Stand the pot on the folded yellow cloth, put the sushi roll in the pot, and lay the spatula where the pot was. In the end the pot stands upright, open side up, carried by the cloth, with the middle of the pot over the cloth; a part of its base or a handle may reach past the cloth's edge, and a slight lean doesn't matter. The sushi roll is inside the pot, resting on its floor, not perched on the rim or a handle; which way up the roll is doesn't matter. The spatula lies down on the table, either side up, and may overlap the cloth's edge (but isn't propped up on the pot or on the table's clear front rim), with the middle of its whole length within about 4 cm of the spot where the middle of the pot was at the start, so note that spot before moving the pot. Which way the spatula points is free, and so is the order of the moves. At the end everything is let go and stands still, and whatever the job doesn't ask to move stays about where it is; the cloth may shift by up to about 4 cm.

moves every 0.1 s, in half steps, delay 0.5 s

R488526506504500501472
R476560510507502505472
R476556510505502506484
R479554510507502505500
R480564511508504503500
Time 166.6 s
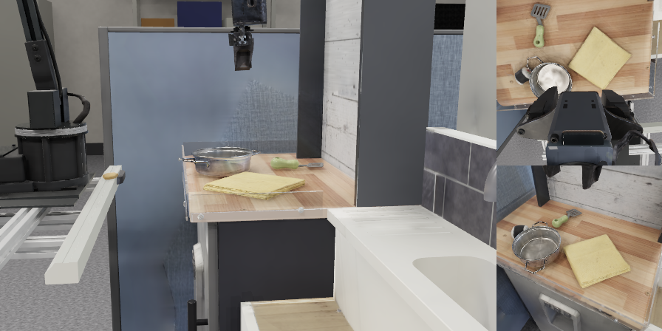C511 R498505449506600504499496600056

R474570509505502506500
R479564505505500506500
R485556504505502506500
R489550502504502505500
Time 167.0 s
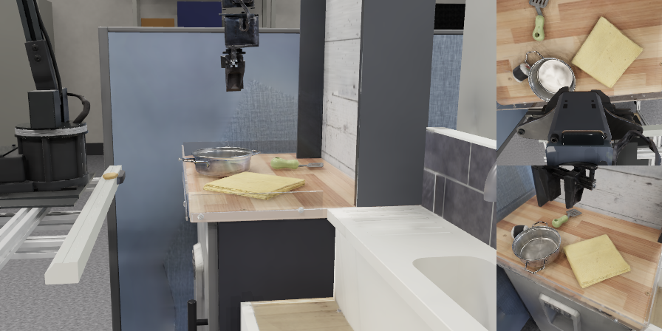C511 R495514451504600508500492600029

R490544500501502506500
R490536500503502507500
R494524498
R495524497
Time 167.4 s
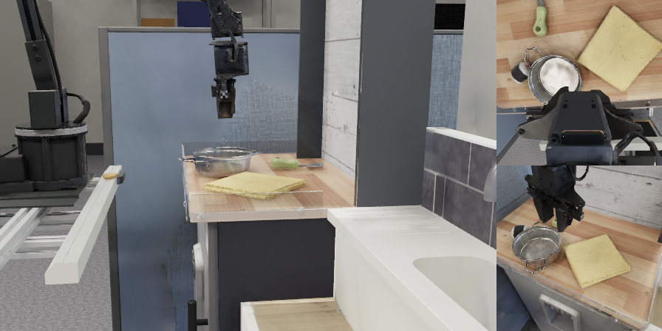C511 R492523453505599513501486599029

R495524497502502504500
R492526497504502505500
R495526497504502505500
R495526497504502505500
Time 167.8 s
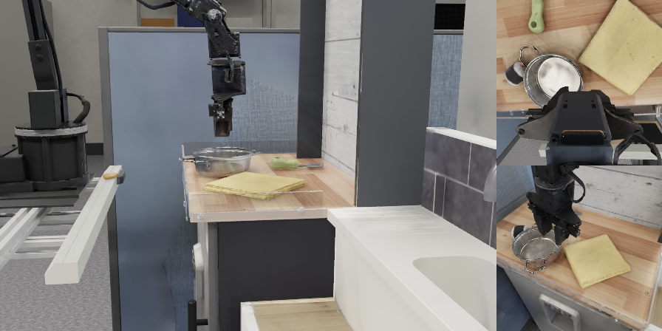C511 R490529454504599516501484599029

R495524494501504506500
R495518494
R496512495
R496510495
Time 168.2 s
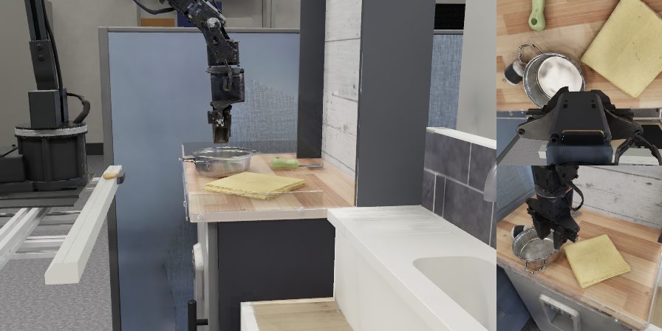C511 R490532455503598518500482598029

R496510495
R496510495
R498508496
R500504497
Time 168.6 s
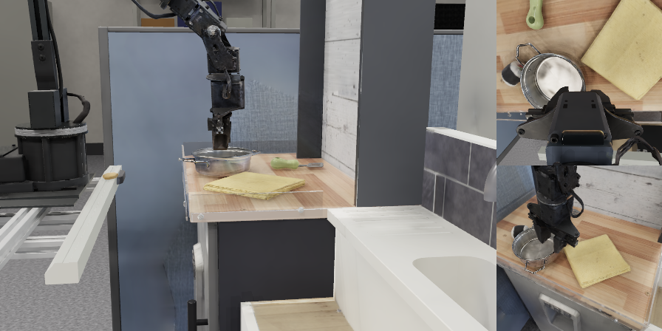C511 R490534456503598520501480598029

hold
hold
hold
R498512503
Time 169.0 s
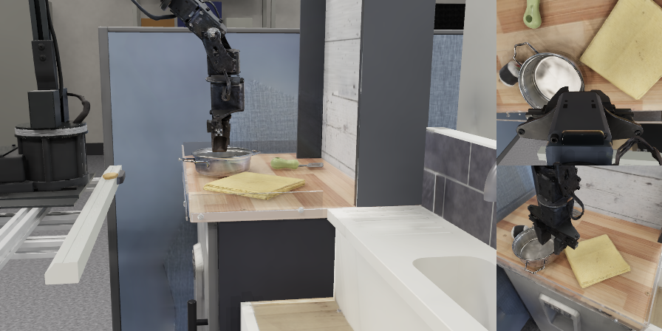C511 R489535455502598519501481598029

R495522507
R495516507
R498514506
R501516506
R498518506
R497510505
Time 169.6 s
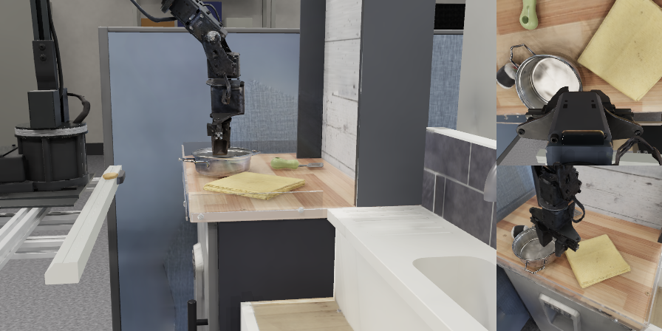C511 R490536455502598519503481598029

R497510505
R498512506
R498516506
R498514506
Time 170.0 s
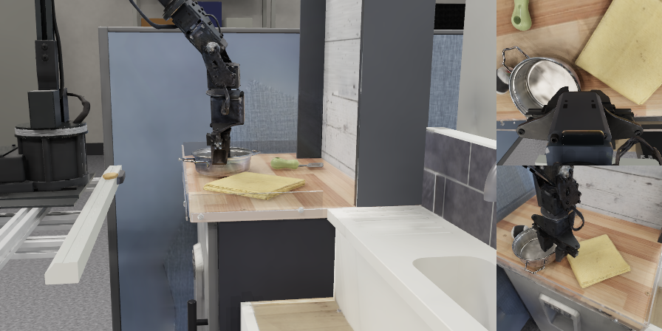C511 R490540455502598519504481598029

R499506504
hold
hold
hold
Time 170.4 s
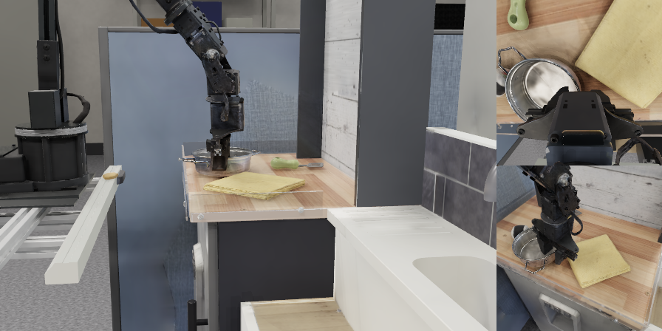C511 R489542456502598519504481598029

hold
R500500503500498500471
R502500501501498498472
R500500500500500500485
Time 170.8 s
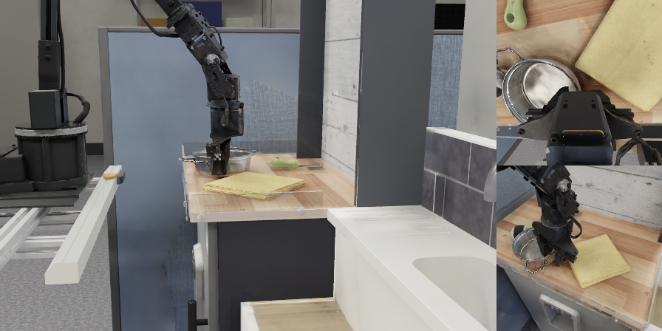C511 R489543456502598519504481598029

R500500500500502500495
R500500500500500500495
R500500500500500500495
R504482498
R505464496
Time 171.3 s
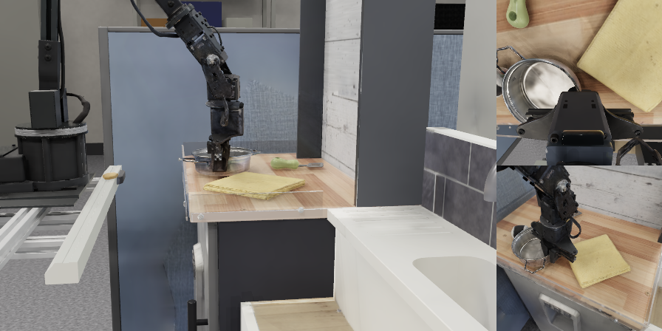C511 R489543456501598519503480598006

R503454495
R513448495
R512464496500500493495
R509482497
R505492496
R502494497
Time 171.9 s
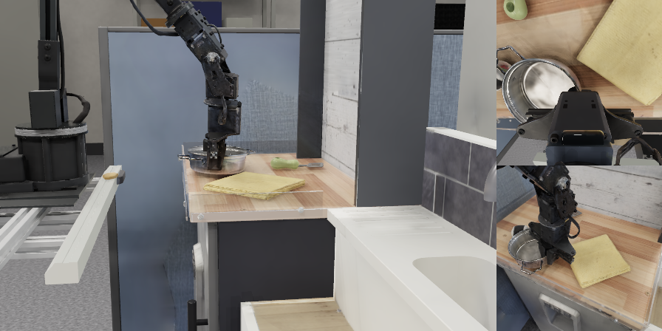C511 R487542456497598519503481598006

R504492498
R505492496
R504494498
R503496500
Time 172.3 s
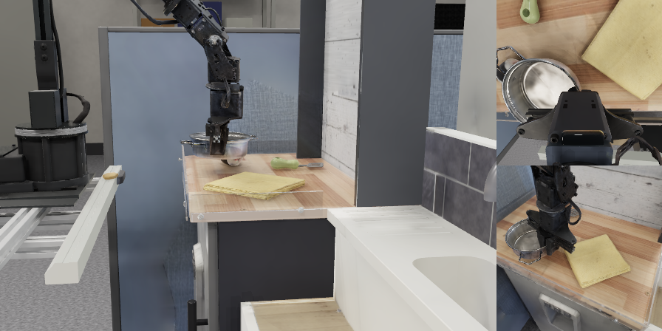C511 R488537456498598520502480598006

hold
hold
hold
hold
R512500472
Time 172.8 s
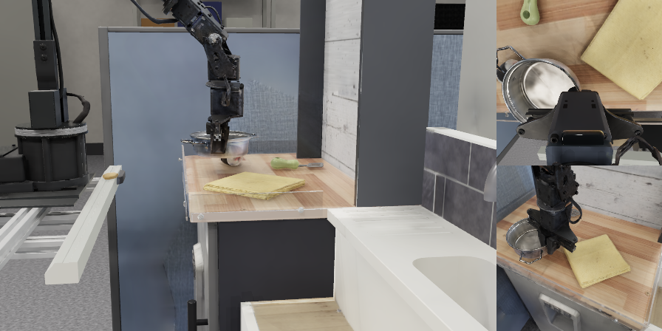C511 R489536456499598519502481598006

R525498444
R522500447
R519504448
R521508439
R526508431
R515506457
R511512466
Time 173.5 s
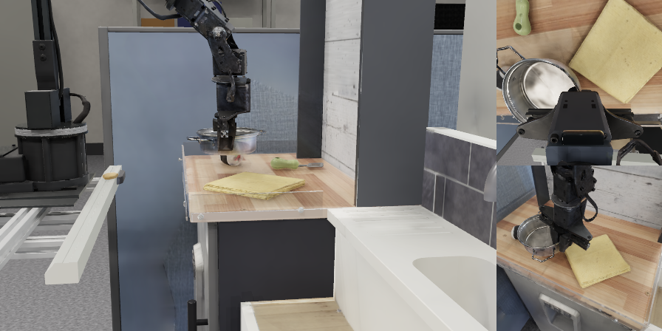C511 R492534450502598520503480598006

R512516465
R512518465
R509516470
R506514477
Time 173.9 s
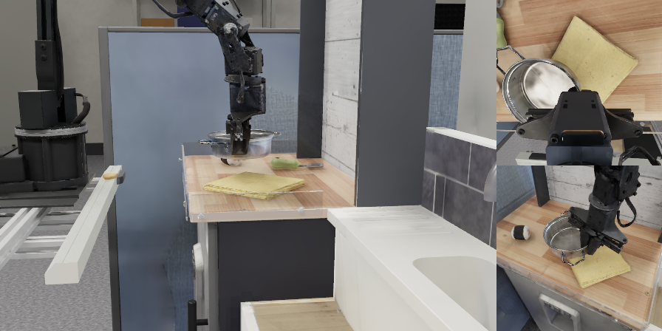C511 R497534439503598519503481598006

R504512488
R502514494
R501518496
R502520494
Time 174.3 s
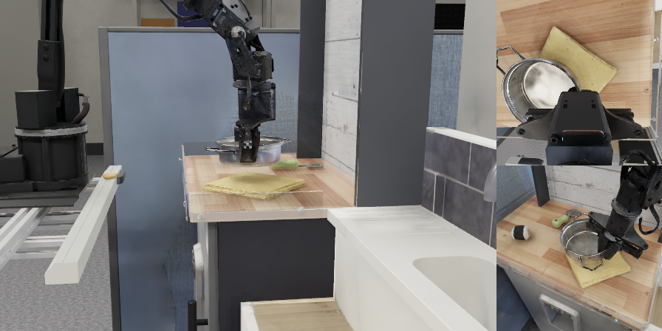C511 R500536432503598519503481598006

R503520492
R505520493
R503518495
R502512497
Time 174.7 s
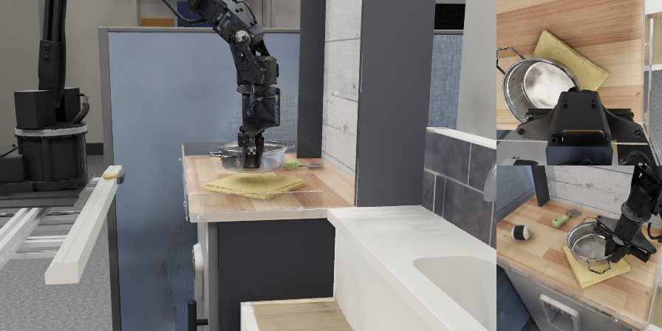C511 R501538430501598520503480598006

R501508498
R500506500
R500506500
R500506500
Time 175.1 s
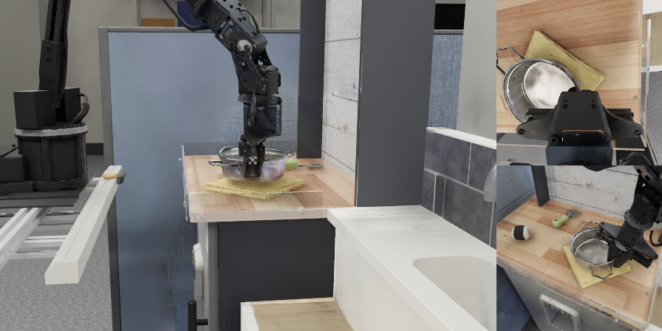C511 R501540428501598519503481598006

R500506500
R500504500
hold
hold
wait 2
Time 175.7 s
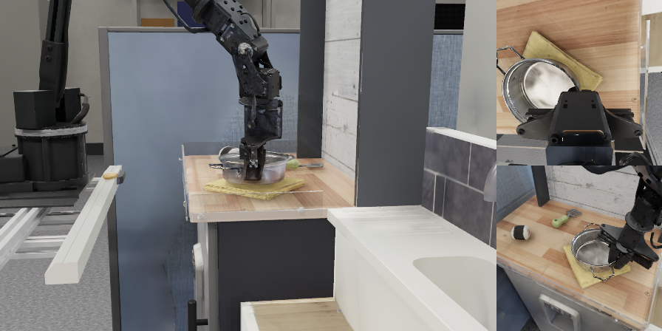C511 R501541428501598519502481598006

hold
R500500503502500501517
R500500503500500500517
R500500500500500500513
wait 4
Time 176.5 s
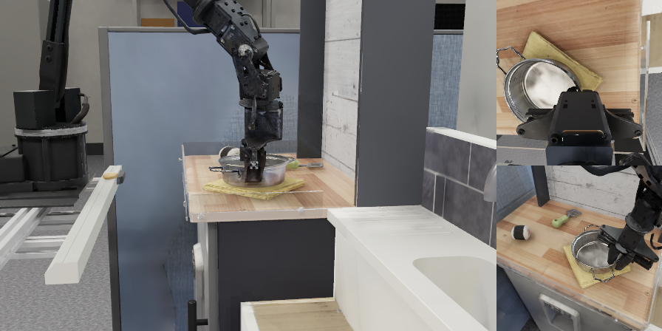C511 R501541428501598519502481598015

R499470494500500500522
R499438487500500500522
R510440514497504500512
R522450542491508499500
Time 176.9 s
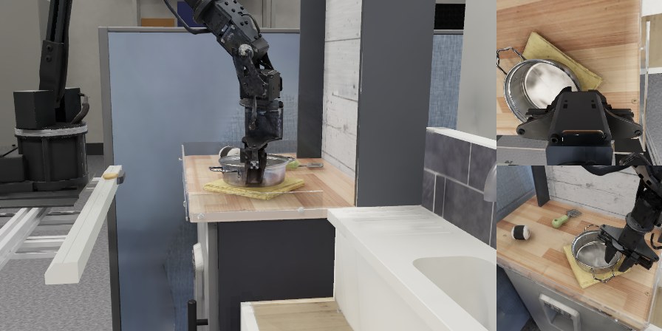C511 R502541428501598519502481598022

R517470546493504500500
R517484556494500498500
R520492563493504500500
R524494570493502500500
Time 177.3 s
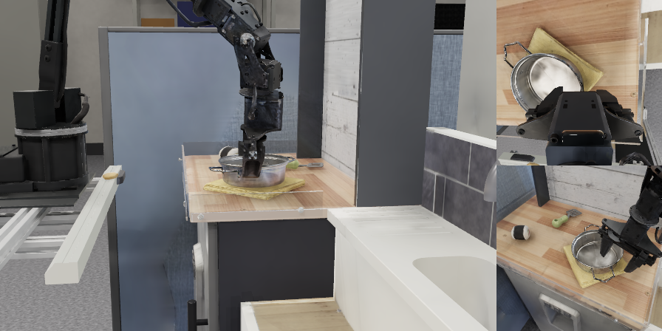C511 R501536428499598521504479598043

R517494549
R518498547496500499500
R522500559493506500500
R524502570492504501500
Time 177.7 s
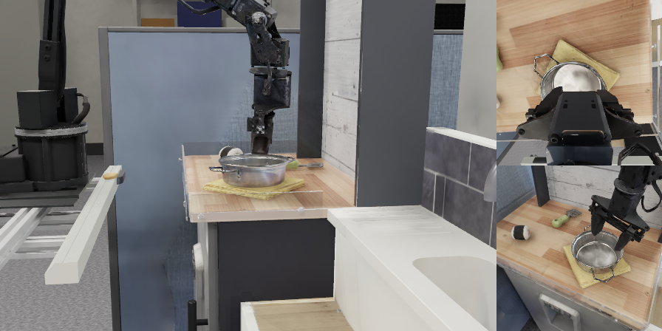C511 R505531438499599516511484598043

R515502552
R514504549494500501500
R518508559493506503500
R520508565493504503500
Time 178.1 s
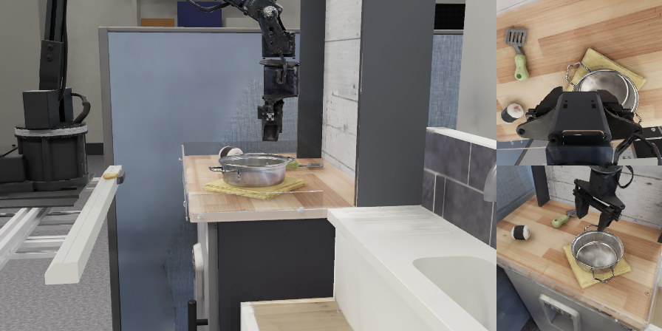C511 R509529447501599514513486598043

R509506543
R508514530493500503500
R508522527493504503500
R508524527493504503500
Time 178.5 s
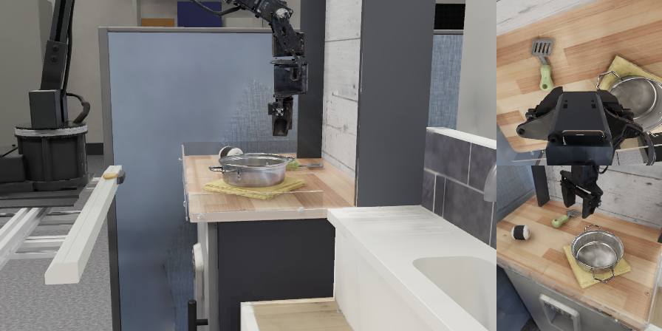C511 R513529458502599510517490598043

R505520528494502501500
R503512517
R501514508496502502500
R504514505496504499500
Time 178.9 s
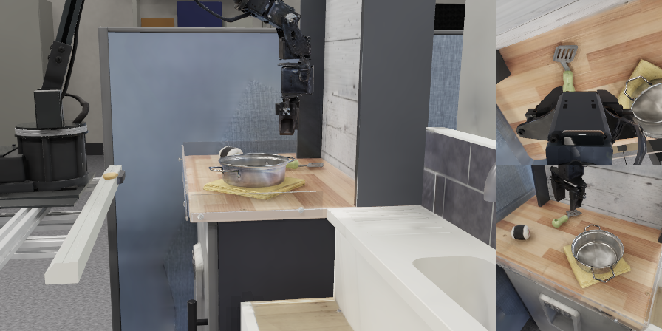C511 R516531467502600507519493598043

R502516504496504499500
R500516503496504499500
R502518504
R500518503494502501500
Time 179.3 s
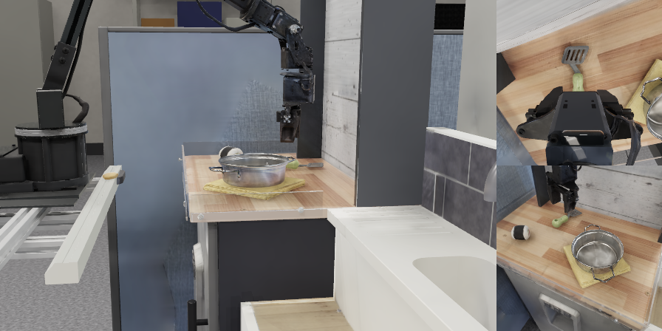C511 R517534471500600505521495598043

R499512502
R500504503
hold
hold
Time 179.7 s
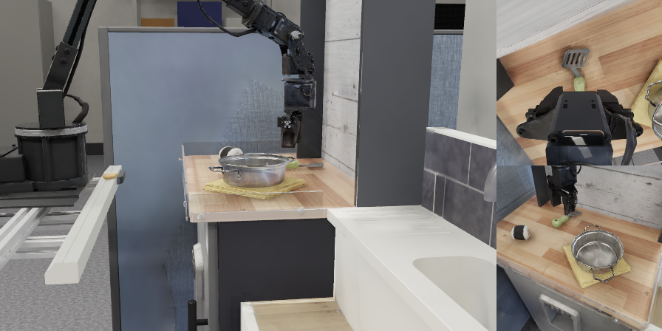C511 R517536471500600503524497597043

hold
R501510496
R497518493
R496516492
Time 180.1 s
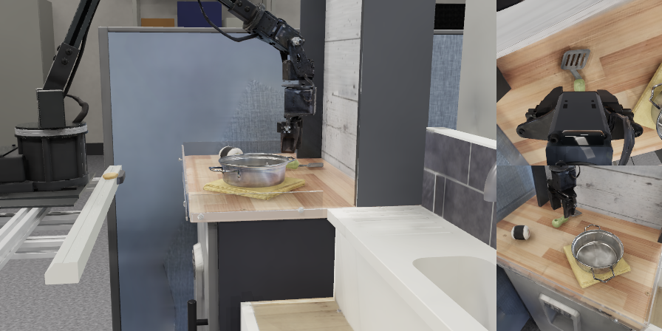C511 R517538472500600501525499597043

R496516492
R496518492
R495520494
R493520495
R495520497
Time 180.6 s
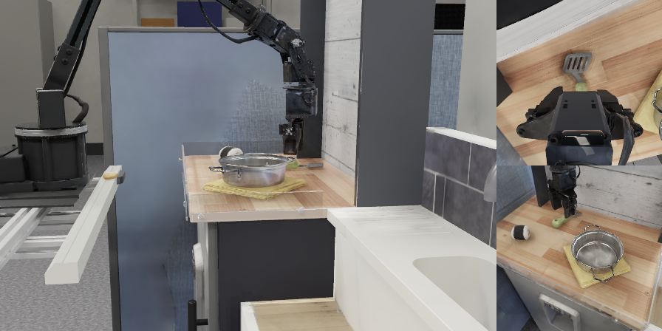C511 R518539472502600502525498597043

R496518495
R496514495
R495508497
R495506497
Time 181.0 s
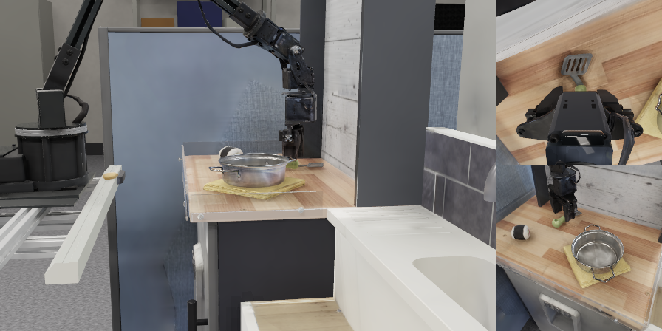C511 R518542472502600501525498597043

R495504497
R497504498
R497504498
R497504498
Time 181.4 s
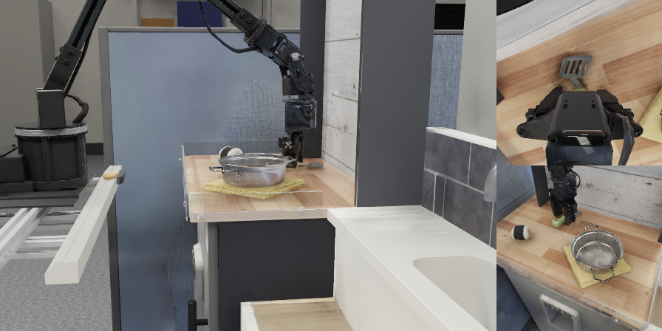C511 R518544472502600501525498597043

hold
hold
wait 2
R500500500500500500460
R500500500502500501460
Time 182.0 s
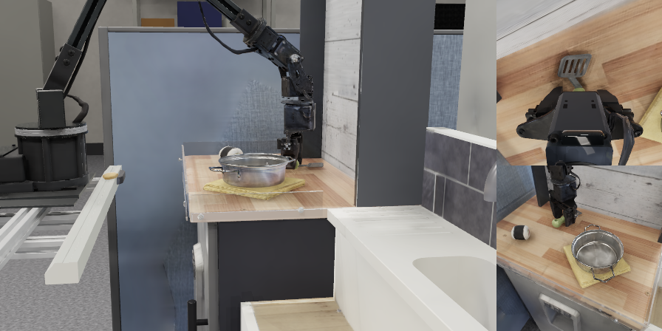C511 R518545472501600501525499597043

R500500500500500500471
R500500500500500500486
R500500500502500501486
R500500500500500500486
R502482501
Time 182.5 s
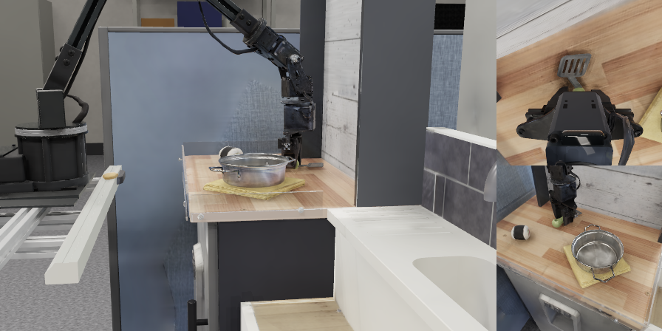C511 R518545472501600501525499597023

R502462504
R502450504
R505448506
R509458504
R507476505
R503488502
R503488502
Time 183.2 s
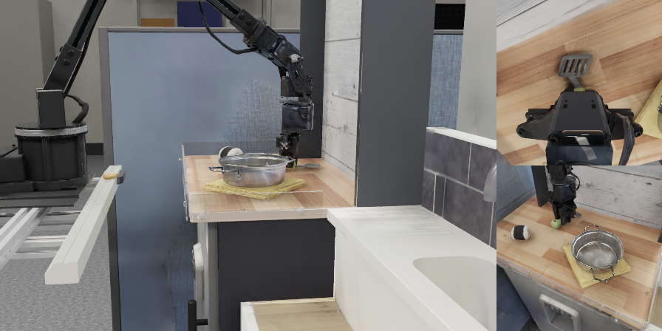C511 R516544471497600500525501597015

R504488501
R504488501
R503492500
R502496501
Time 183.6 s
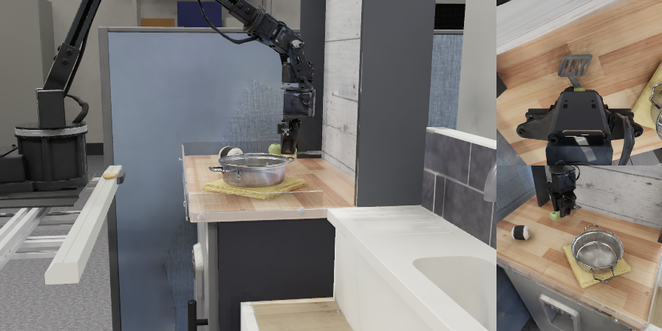C511 R517539471498600500524500597015

hold
hold
hold
hold
R469498495500512500490
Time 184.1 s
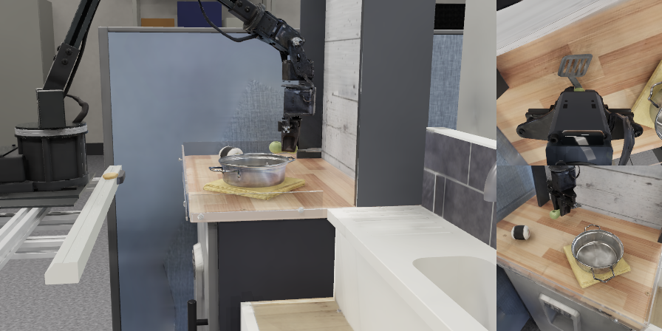C511 R517538471498600500524500597015

R441498490500524500490
R439500489500522500490
R439502494501518498490
R431504494501520498490
R422502492500520500490
R449500496500512500490
R459510496501512498490
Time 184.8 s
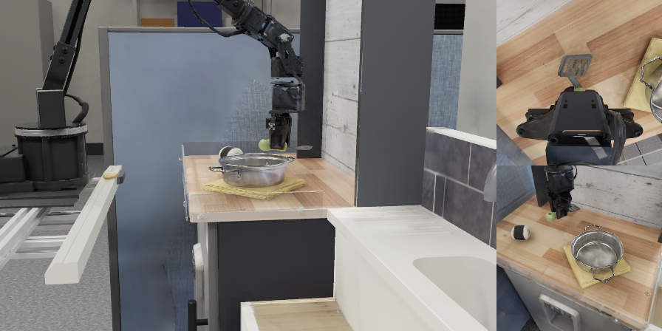C511 R511537470499600500536500593015

R459520496501516498490
R456522493499514502490
R466516496500512500490
R472514498500510500490
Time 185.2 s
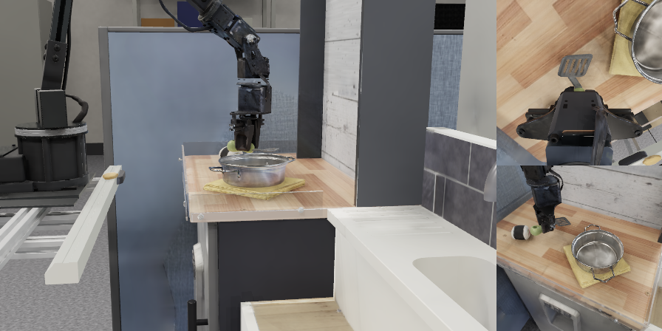C511 R498537468499600500549500587015

R484510499
R490512500500506500490
R493516500500510500490
R491520499500510500490
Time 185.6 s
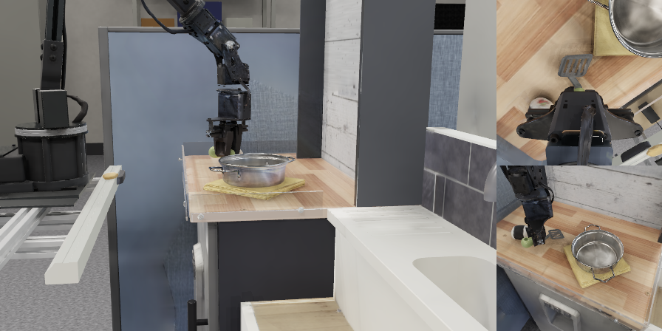C511 R490541467499600500559500581015

R493520500500510500490
R491520499499512502490
R490520500499512502490
R491518499499506502490
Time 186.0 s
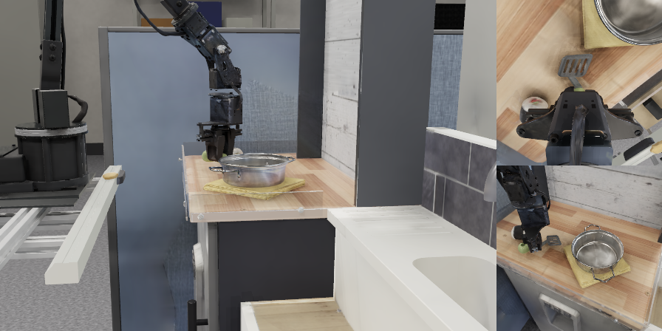C511 R488542467500600501563500578015

R494512498
R494508498
R496508499
R496508499
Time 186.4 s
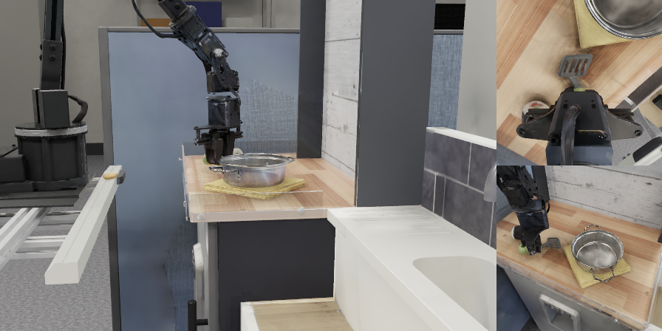C511 R488543467502600502569497572015

R496508499
R496506499
R497504498
R498502499
hold
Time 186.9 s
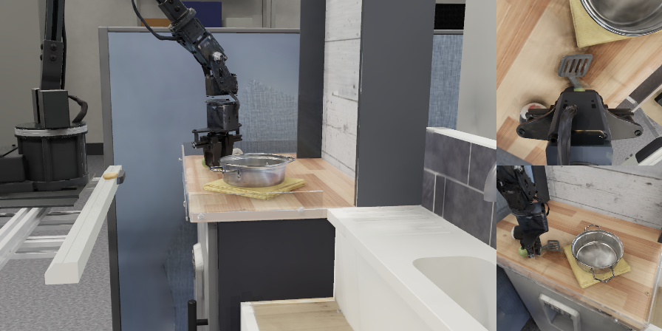C511 R488544467502600502571497571015

hold
R500500500499500502518
R500500500500500500518
R499500502502500501514
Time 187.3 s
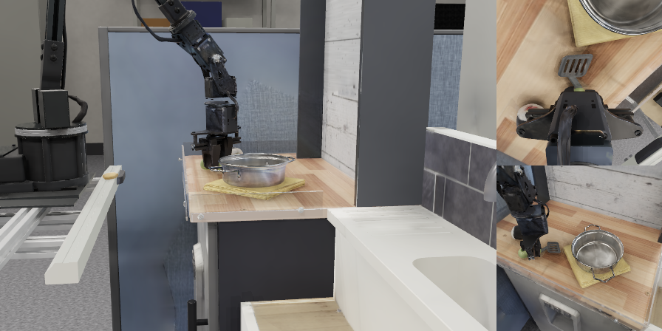C511 R487545467502600501570498571015

hold
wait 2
R500478500500500500517
R500456500500500500517
R507442517500506500509
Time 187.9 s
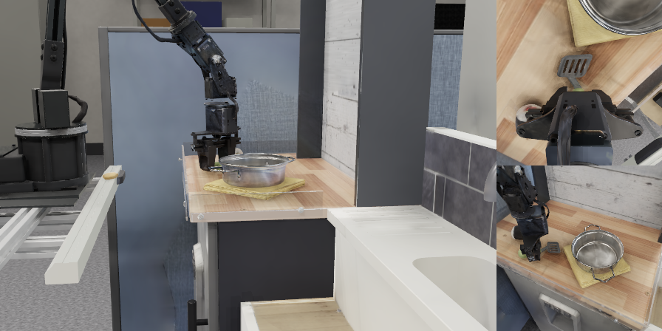C511 R487545466501600501570498571032

R517432539502514497500
R525454554502512494500
R522480552501506496500
R516494543501504498500
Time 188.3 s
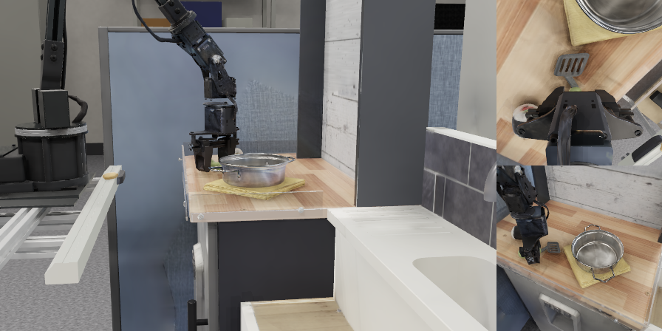C511 R486544466498600500570502571043

R512498535
R509500528500504500500
R507500522
R506502516500504500500
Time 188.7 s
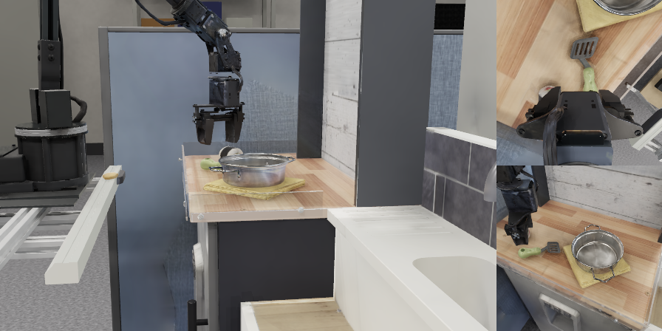C511 R489535473500600501576500565048

R504506515499506502500
R505508513499506502500
R505506513500506500500
R505508513500506500500
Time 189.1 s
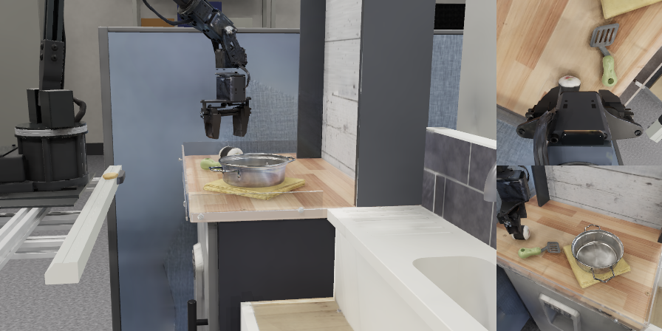C511 R491534479501600501578499562048

R505504511
R504500505
R502498504
R502498504
